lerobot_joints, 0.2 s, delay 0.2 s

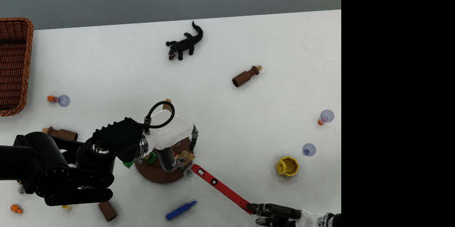R joints 20 -58 10 105 28 -3 -15, 210 -162 91, 72 70 -2, -3 0 -100, 13, tips -66 120 166, -74 160 184, -68 118 134, -87 121 123, -107 124 112. L joints -87 12 27 -95 60 17 17, 322 -43 143, -39 -44 -81, 77 -64 -2, 25, tips 29 116 189, 31 177 200, 38 127 148, 59 132 142, 80 136 135. Camera 102 10 931, 37 -3 -93, -9 -100 0
{"right_j1.pos": 20.4, "right_j2.pos": -58.1, "right_j3.pos": 9.6, "right_j4.pos": 104.6, "right_j5.pos": 27.7, "right_j6.pos": -3.4, "right_j7.pos": -14.5, "right_grip.pos": 14, "right_thumb_x.pos": -65.6, "right_thumb_y.pos": 119.9, "right_thumb_z.pos": 165.9, "right_index_x.pos": -73.8, "right_index_y.pos": 159.7, "right_index_z.pos": 183.6, "right_middle_x.pos": -67.8, "right_middle_y.pos": 117.6, "right_middle_z.pos": 134.5, "right_ring_x.pos": -87.4, "right_ring_y.pos": 120.5, "right_ring_z.pos": 123.1, "right_little_x.pos": -107.0, "right_little_y.pos": 123.7, "right_little_z.pos": 112.3, "left_j1.pos": -87.1, "left_j2.pos": 12.3, "left_j3.pos": 26.5, "left_j4.pos": -94.7, "left_j5.pos": 59.8, "left_j6.pos": 16.6, "left_j7.pos": 17.1, "left_grip.pos": 27, "left_thumb_x.pos": 29.1, "left_thumb_y.pos": 116.0, "left_thumb_z.pos": 189.0, "left_index_x.pos": 31.3, "left_index_y.pos": 177.3, "left_index_z.pos": 199.7, "left_middle_x.pos": 37.7, "left_middle_y.pos": 126.9, "left_middle_z.pos": 148.3, "left_ring_x.pos": 59.1, "left_ring_y.pos": 131.7, "left_ring_z.pos": 141.6, "left_little_x.pos": 80.5, "left_little_y.pos": 135.5, "left_little_z.pos": 135.3}

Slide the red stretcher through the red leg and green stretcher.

{"right_j1.pos": 20.4, "right_j2.pos": -58.1, "right_j3.pos": 9.6, "right_j4.pos": 104.6, "right_j5.pos": 27.7, "right_j6.pos": -3.4, "right_j7.pos": -14.5, "right_grip.pos": 0, "right_thumb_x.pos": -65.6, "right_thumb_y.pos": 119.7, "right_thumb_z.pos": 166.0, "right_index_x.pos": -73.8, "right_index_y.pos": 160.1, "right_index_z.pos": 183.7, "right_middle_x.pos": -67.8, "right_middle_y.pos": 117.6, "right_middle_z.pos": 134.5, "right_ring_x.pos": -87.4, "right_ring_y.pos": 120.5, "right_ring_z.pos": 123.1, "right_little_x.pos": -107.0, "right_little_y.pos": 123.7, "right_little_z.pos": 112.3, "left_j1.pos": -86.2, "left_j2.pos": 11.4, "left_j3.pos": 26.9, "left_j4.pos": -93.7, "left_j5.pos": 60.3, "left_j6.pos": 17.3, "left_j7.pos": 17.2, "left_grip.pos": 33, "left_thumb_x.pos": 29.2, "left_thumb_y.pos": 116.3, "left_thumb_z.pos": 188.9, "left_index_x.pos": 31.3, "left_index_y.pos": 176.9, "left_index_z.pos": 199.7, "left_middle_x.pos": 37.6, "left_middle_y.pos": 126.9, "left_middle_z.pos": 148.2, "left_ring_x.pos": 59.1, "left_ring_y.pos": 131.7, "left_ring_z.pos": 141.6, "left_little_x.pos": 80.4, "left_little_y.pos": 135.5, "left_little_z.pos": 135.2}
